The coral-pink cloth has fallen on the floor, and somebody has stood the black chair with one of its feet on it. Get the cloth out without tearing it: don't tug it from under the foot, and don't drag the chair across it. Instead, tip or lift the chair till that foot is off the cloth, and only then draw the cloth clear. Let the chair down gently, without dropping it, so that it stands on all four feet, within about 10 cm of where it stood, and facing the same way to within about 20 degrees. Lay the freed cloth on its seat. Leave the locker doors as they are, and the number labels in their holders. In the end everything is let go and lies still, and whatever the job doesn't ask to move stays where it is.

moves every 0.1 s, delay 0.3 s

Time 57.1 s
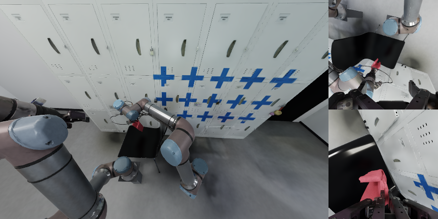C545 R433695396521594527553466578009 L399599319513587547405524481087

R498519493502504500491
R499510496
R500505498
R500502499
hold
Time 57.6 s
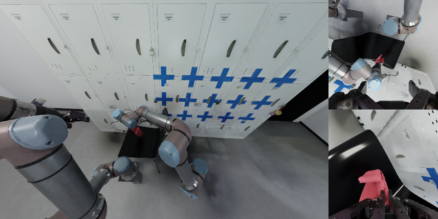C545 R431709390524593528561463570009 L399599319513587547405524481087

hold
hold
hold
hold
hold
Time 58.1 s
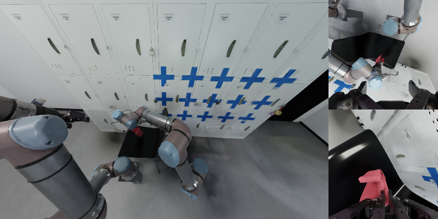C545 R430710390525593529562462569009 L399599319513587547405524481087

hold
hold
hold
hold
hold
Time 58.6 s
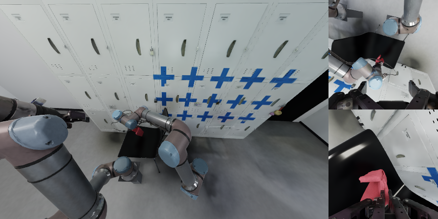C545 R431710390525593528562462569009 L399599319513587547405524481087

hold
hold
hold
hold
hold
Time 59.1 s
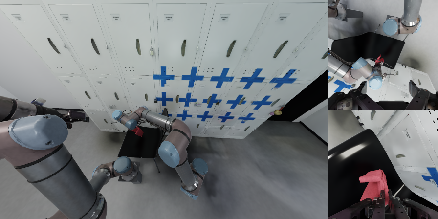C545 R431710390525593528561462569009 L399599319513587547405524481087

hold
hold
hold
hold
hold
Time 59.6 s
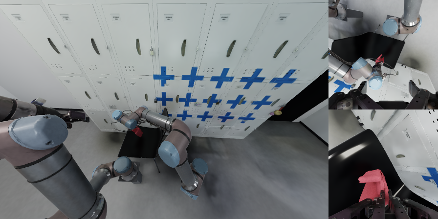C545 R431710390525593528561462569009 L399599319513587547405524481087

hold
hold
hold
hold
hold
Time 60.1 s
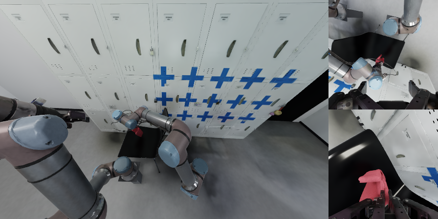C545 R430710390525593528561462569009 L399599319513587547405524481087

hold
hold
hold
hold
hold
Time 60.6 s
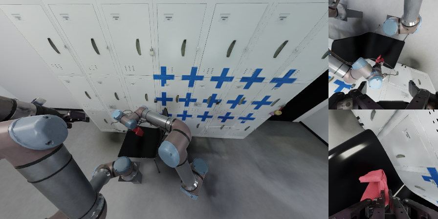C545 R430710390525593528561462569009 L399599319513587547405524481087

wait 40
R502506500
R505511500500501500491
R506516500
R507519499500502500491
R507521499500503500491
R506517499
R501516496
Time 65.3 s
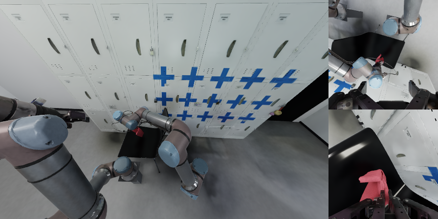C545 R431713390525593528562462569009 L399599319513587547405524481087

R496515492
R492515489
R490513488
R488512487
R487512486
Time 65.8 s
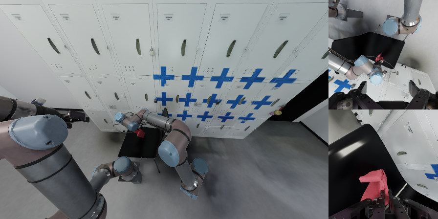C545 R433718389526593528563462568009 L399599319513587547405524481087

R486512485
R486511486
R485510486
R485511485
R484511485
